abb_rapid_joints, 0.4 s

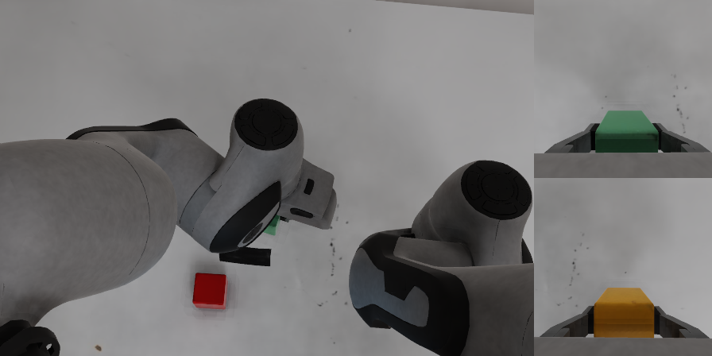R joints -1 -4 -4 -165 -1 161 32, 351 -278 98, 0 0 -100, 17 -99 0, 47. L joints -30 18 -5 -134 3 153 24, 422 -46 80, 0 0 -100, -27 -96 0, 47. Camera 140 -59 898, 38 2 -93, 5 -100 0
T_ROB_R: MoveAbsJ [-1.1,-4.3,-3.9,-164.9,-1.0,160.7,31.6], vmax, fine, tool0;
T_ROB_R: g_MoveTo 47.2;
T_ROB_L: MoveAbsJ [-30.5,18.3,-4.6,-134.5,2.9,152.8,23.8], vmax, fine, tool0;
T_ROB_L: g_MoveTo 47.1;

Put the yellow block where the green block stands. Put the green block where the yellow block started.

T_ROB_R: MoveAbsJ [-9.7,-8.5,-11.5,-166.8,-4.4,158.6,27.1], vmax, fine, tool0;
T_ROB_R: g_MoveTo 3.5;
T_ROB_L: MoveAbsJ [-40.5,22.7,-3.2,-126.6,2.6,149.1,0.9], vmax, fine, tool0;
T_ROB_L: g_MoveTo 2.8;
